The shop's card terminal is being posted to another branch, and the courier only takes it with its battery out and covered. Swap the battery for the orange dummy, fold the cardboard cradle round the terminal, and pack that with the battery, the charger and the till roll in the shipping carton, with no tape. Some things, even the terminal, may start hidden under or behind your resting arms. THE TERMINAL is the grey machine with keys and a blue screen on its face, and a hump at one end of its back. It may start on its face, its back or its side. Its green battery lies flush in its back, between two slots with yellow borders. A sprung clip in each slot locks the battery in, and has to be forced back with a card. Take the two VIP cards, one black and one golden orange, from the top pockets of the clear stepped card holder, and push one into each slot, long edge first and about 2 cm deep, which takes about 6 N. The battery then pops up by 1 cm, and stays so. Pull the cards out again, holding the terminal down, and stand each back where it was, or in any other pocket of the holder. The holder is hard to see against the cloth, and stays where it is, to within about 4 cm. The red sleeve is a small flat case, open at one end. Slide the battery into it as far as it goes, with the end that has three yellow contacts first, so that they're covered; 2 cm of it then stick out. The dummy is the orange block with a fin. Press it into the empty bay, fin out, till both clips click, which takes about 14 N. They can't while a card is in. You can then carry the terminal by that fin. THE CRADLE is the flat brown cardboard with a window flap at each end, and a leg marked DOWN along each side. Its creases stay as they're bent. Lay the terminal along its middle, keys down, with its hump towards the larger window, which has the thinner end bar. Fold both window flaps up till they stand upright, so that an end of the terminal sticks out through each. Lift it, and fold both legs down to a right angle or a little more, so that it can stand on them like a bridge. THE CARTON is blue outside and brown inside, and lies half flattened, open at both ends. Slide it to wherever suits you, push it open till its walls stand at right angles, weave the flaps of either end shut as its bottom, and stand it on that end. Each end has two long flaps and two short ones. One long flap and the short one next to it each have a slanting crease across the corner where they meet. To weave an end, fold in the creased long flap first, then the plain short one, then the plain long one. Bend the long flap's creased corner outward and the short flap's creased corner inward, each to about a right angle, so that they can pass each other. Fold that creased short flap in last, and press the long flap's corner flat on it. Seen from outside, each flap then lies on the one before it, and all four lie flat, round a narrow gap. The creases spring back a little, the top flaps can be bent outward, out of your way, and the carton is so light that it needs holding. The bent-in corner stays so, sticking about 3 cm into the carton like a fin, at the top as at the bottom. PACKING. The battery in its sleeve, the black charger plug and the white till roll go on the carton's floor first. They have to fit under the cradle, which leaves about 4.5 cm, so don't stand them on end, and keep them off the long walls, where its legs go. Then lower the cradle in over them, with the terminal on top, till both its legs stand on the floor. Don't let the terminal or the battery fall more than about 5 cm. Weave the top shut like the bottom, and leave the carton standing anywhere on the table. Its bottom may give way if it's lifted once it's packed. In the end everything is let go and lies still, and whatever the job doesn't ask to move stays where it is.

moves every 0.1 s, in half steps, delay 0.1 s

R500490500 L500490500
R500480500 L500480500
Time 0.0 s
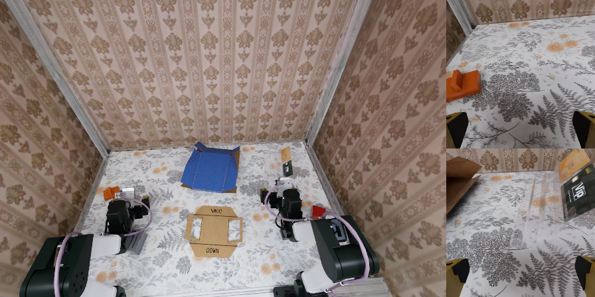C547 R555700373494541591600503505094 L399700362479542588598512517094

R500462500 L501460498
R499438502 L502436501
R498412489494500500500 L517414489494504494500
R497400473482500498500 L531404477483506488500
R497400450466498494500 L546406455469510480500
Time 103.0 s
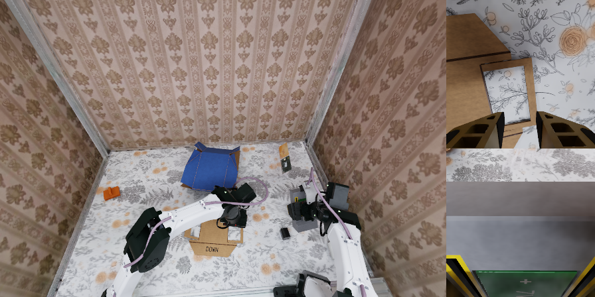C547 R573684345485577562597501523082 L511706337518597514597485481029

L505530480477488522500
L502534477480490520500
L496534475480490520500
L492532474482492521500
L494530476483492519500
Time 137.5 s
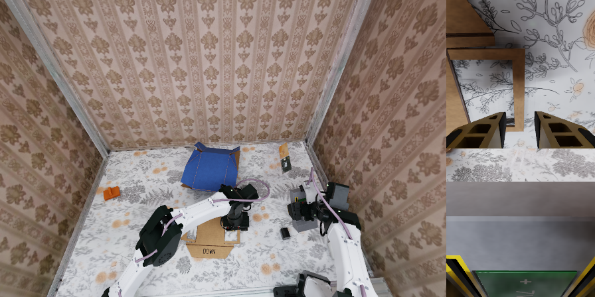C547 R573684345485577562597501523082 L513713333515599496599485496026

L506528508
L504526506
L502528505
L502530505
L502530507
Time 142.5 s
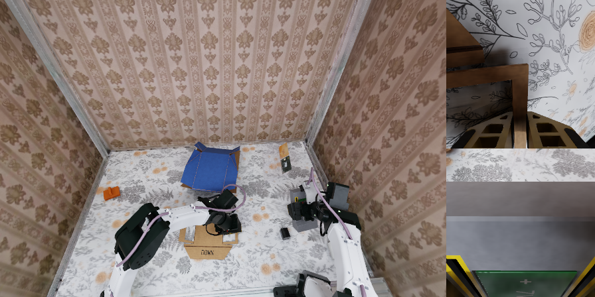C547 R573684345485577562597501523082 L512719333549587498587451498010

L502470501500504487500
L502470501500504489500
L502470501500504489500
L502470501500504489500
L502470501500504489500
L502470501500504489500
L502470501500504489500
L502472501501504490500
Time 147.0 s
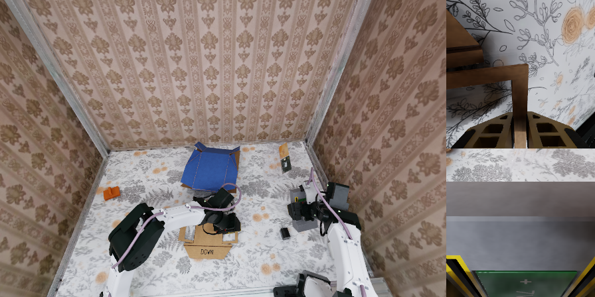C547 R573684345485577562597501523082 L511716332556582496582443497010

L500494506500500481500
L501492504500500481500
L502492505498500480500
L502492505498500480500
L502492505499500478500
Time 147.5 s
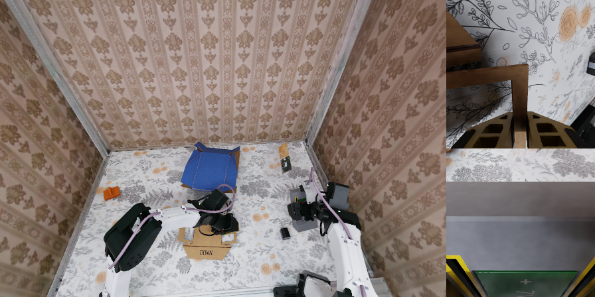C547 R573684345485577562597501523082 L510716332563578496578437497010

L503492503499498478500
L503490503499498478500
L503490503498498480500
L503492503497498480500
L503492503498498482500
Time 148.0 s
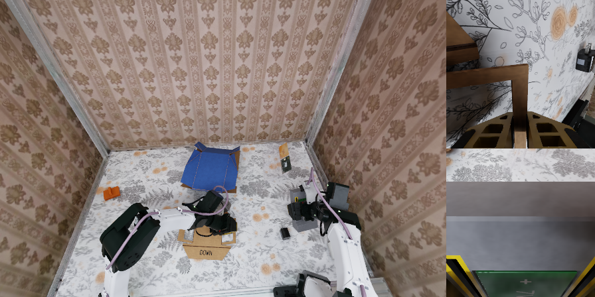C547 R573684345485577562597501523082 L510715332572570495570428497010

L503494503497498484500
L505496504498498489500
L505498504499498491500
L502500505498498493500
L501502503498498495500
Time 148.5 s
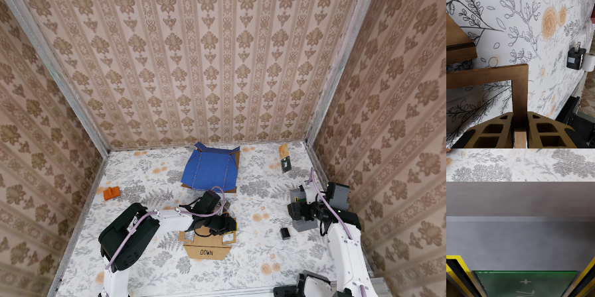C547 R573684345485577562597501523082 L510714332576565495565424496010

L501502504
L499502504
L499504504
L499504504
L499504504
L499504504
L499504502
L499504502
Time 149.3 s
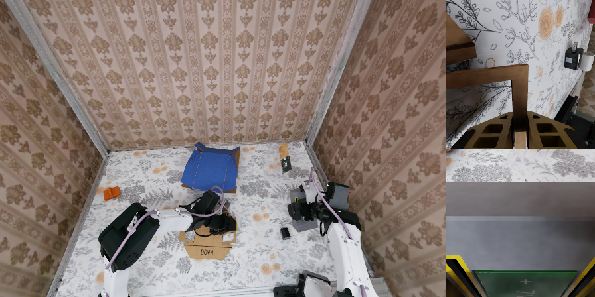C547 R573684345485577562597501523082 L510714333577564495563423496010

L500504500
L500506500
L498506499
L498506499
L498506499
L498506499
L498506499
L498506499496498501516
L498506499496498501516
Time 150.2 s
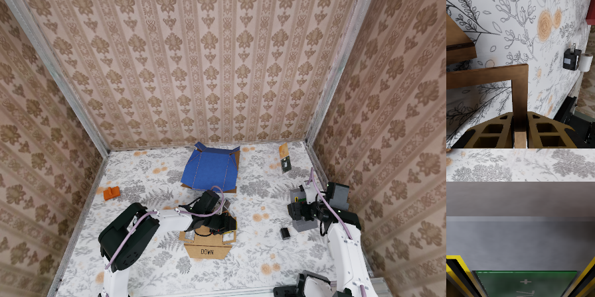C547 R573684345485577562597501523082 L510713333578563496563422496010

L499506497497498501510
L499506497
L499508497
L501506498
L501506498
L499506497
L499506497
L499506497
L501506498
L501506498
L501506498
L500506500
L501506498
L501506498
L500506500
L501506498
L501506498
L496502499
L490498499
L485496499
L483490500
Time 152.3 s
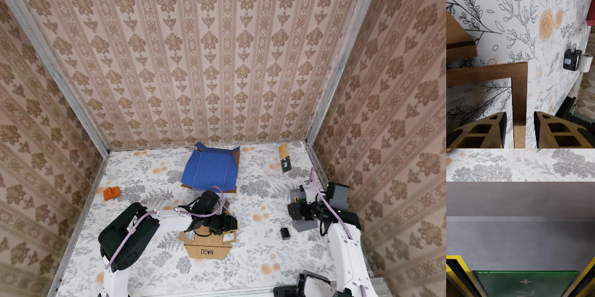C547 R573684345485577562597501523082 L510714333578563496563422497025

L482482502
L481478500
L472468496
L461462490497504503500
L443464482507508509500
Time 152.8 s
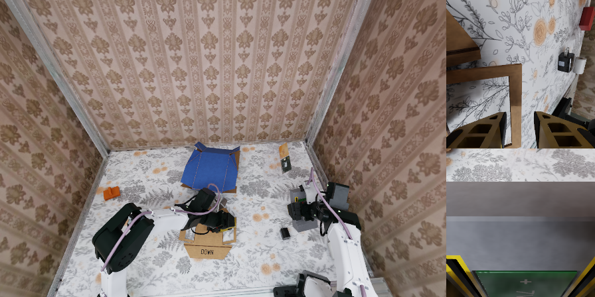C547 R573684345485577562597501523082 L507710335579562498562421498025

L428468475517512512500
L415482463528516516500
L410494461538518520500
L406502465544518524500
L406504471548518526500
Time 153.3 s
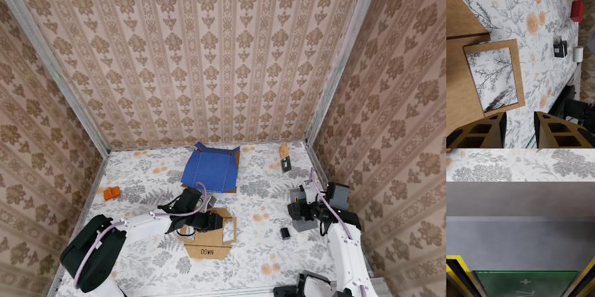C547 R573684345485577562597501523082 L494701330578563503562424482025

L405502475552518527500
L404502477552518527500
L403504474552518527500
L403504474552518527500
L404506472551518529500
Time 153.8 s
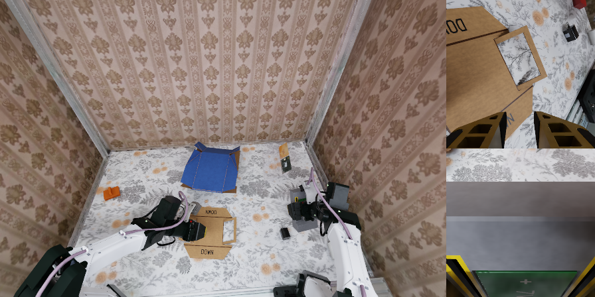C547 R573684345485577562597501523082 L478697325573566518565440453025

L406506473549518528500
L406506471549520530500
L407508469547520529500
L435514475531516526500
L442516473527516525500
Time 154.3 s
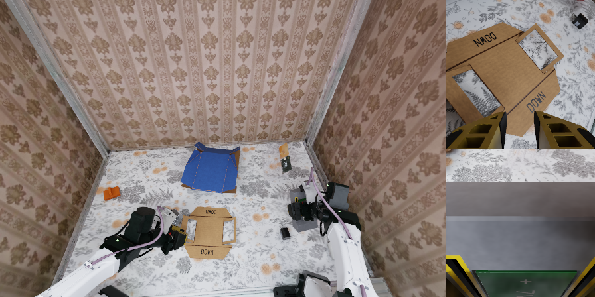C547 R573684345485577562597501523082 L461693321569563535565467432025

L446518472521516524500
L441518470522514523500
L459514473513512517500
L470516470508514513500
L475518470504514512500
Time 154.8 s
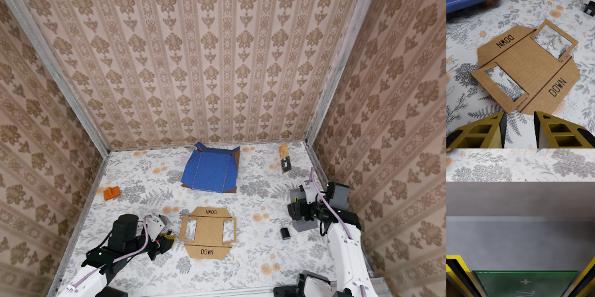C547 R573684345485577562597501523082 L451692320565561545564487425025

L474518472505512510500
L480516472503512510500
L484516473501514509500
L488516474497512508500
L487516476498510506500
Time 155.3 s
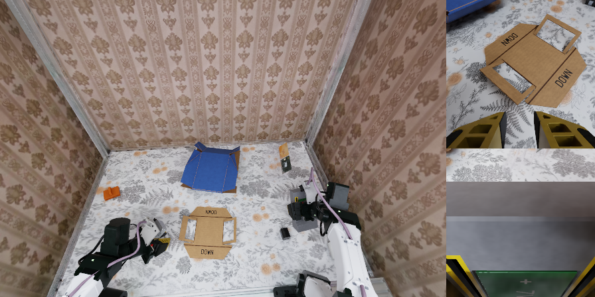C547 R573684345485577562597501523082 L446692319564560548562496422025

L488514474500510506500
L490514475500510506500
L494514476496508505500
L499516478492508504500
L501518479490506503500
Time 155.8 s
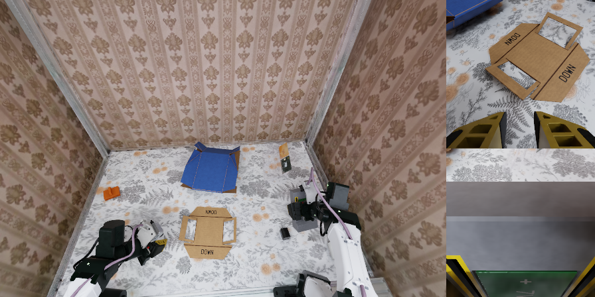C547 R573684345485577562597501523082 L444691318564559550560502420025

L500518481489506500500
L500516481489504500500
L500516481489504500500
L502514482491504501500
L502516482489504502500
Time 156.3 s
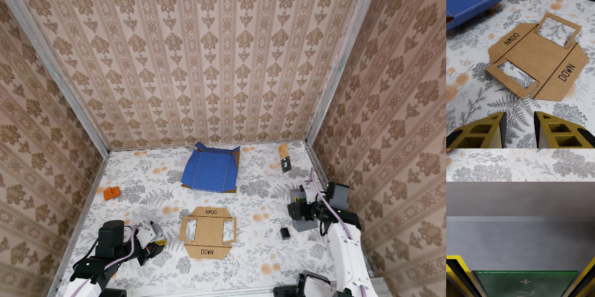C547 R573684345485577562597501523082 L444691317564559549560502420025

L502516482489504502500
L502516484489504502500
L502514484491504501500
L502514484491504501500
L502514484491504501500
L502514484491504501500
L502514484491504501500
L502514484491504501500
L502516484489504502500
L502514484489504502500
L501512485491504501500
L502508488494504500500
L502506488496504501500
L501508490496502501500
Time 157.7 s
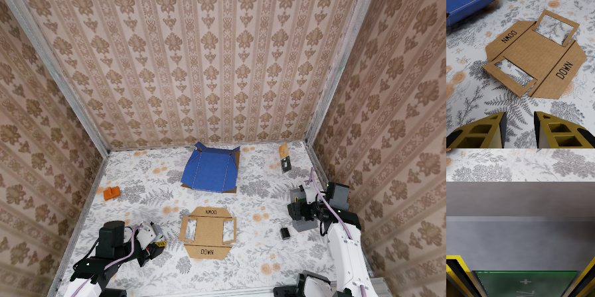C547 R573684345485577562597501523082 L444692317564559548559501419025

L501508490493502502500
L500510489493502502500
L500508489493502502500
L501506490
L501506490496502501500
L501506492
L499508491493502502500
L501508490493502502500
L501506492
L501506492
L501506492
L501506492
L501506492
R480492497496494494490 L499506491
R461484497493486489490 L501506492
R435480492489478483490 L501506492
R425478490487476478490 L501506492
R441486487487484478490 L501506492
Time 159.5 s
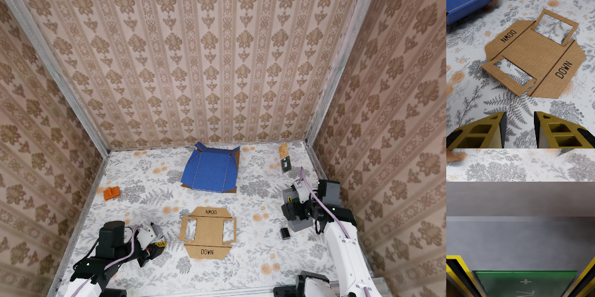C547 R565682345481579558594497535082 L444692316564560548559501419025

R446496485483486475490 L501506492
R447504483480488472490 L501506492
R454506486482490474490 L499506491
R452508487482488472490 L499506491
R451508489483488471490 L500504494
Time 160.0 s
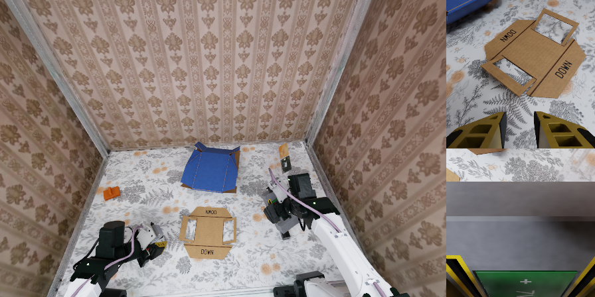C547 R549681343479584549585490552082 L444692316564560548559501419025

R455508490485488471490 L500504494
R451510489485486471490 L500504494
R451512489485486469490 L500504494
R457512489487488470490 L500504494
R455514490485486469490 L500504494
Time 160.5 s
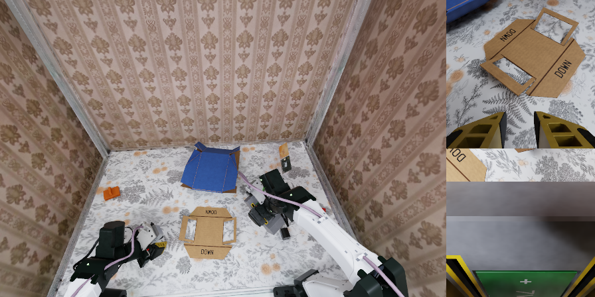C547 R535682342483591539573485566082 L444692316564560547559500419025

R453516488487486466490 L500504494
R459516490488486468490 L500504494
R456520486486484467490 L500504494
R456522486486482463490 L502502494
R462520488489484466490
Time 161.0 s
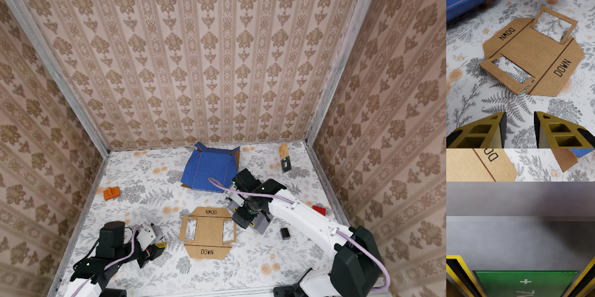C547 R518685340490595529558482579082 L444693316564561547559500419025

R459524485487480464490
R461526484488480462490
R465524485488480462490
R462530482488476462490
R464534481487474459490
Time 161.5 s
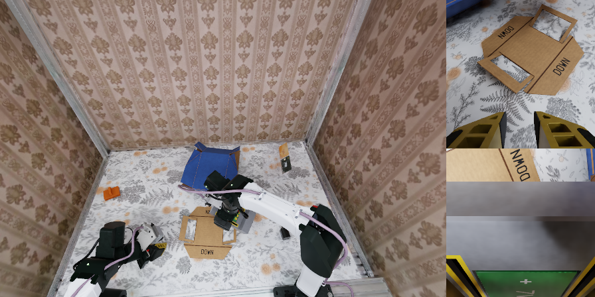C547 R503689340495597522545482588082 L444693315564561546559499419025

R470532483487476459490
R469536480486472457490
R471540479486470455490
R478538479486472455490
R485544478486472457490
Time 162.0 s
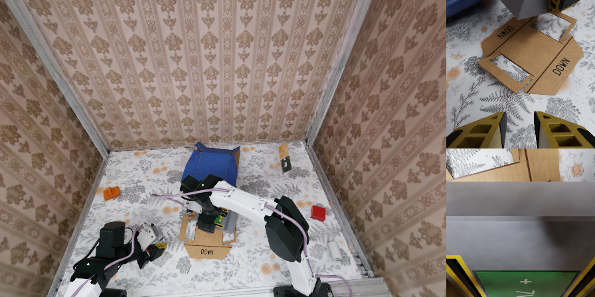C547 R486695339504599515527484595082 L444693315564561546559499419025

R497544478488474457490
R505540480489478458490
R511536481491480461490
R517532481493482461490
R528524482494484464490
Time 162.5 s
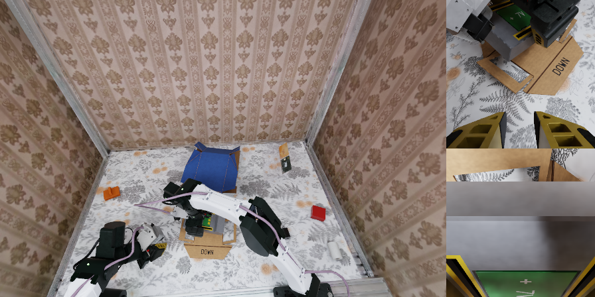C547 R476702337511599511513487598082 L444693315564561546558499419025

R538524484495488466490
R543524486496492469490
R545526486496494469490
R545526486496494469490
R545532486496494469490
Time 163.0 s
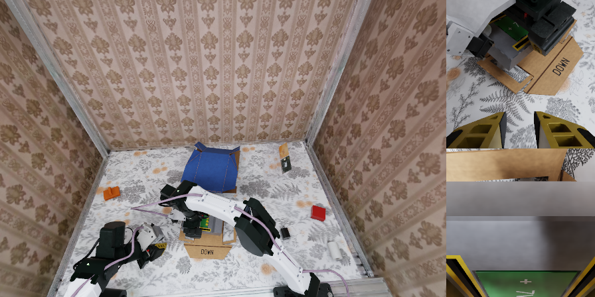C547 R474704337512599511510488599082 L444693315564561546558499419025

R545534486497494471490
R545536486497494471490
R543536488497494471490
R540528489499494474490
R538526490499494474490
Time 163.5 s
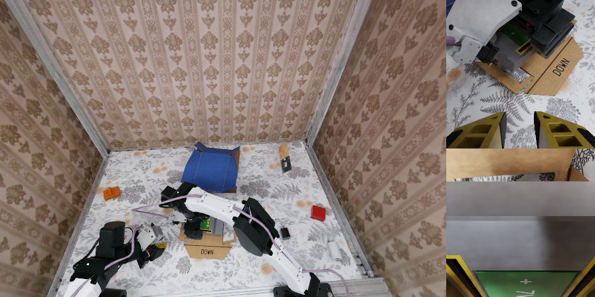C547 R475706336514599510510489599082 L444693315564561546558500419025

R539526491499494474490
R540524489499494474490
R540524489499494474490
R540524489499494474490
R540524489499494472490
R540524489499494472490
R538522488496494475490
R536518487495496477490
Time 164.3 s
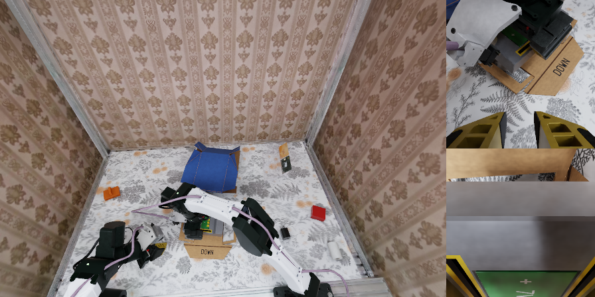C547 R475707337515598511509488599082 L444693315564561546559500419025

R536516487495496477490
R536516487497496478490
R536516487497496478490
R536516487497496478490
R534514487497496478490
R534514489497496478490
R532512488497496480490
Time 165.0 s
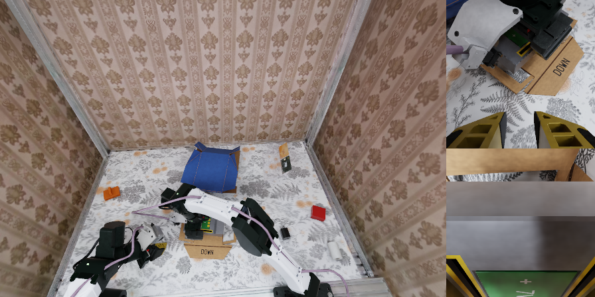C547 R476708337517598511508487599082 L444693315564561546559500419025

R532510488496498482490
R532508488495498483490
R530508487495498483490
R530508487495498483490
R527506489495498483490
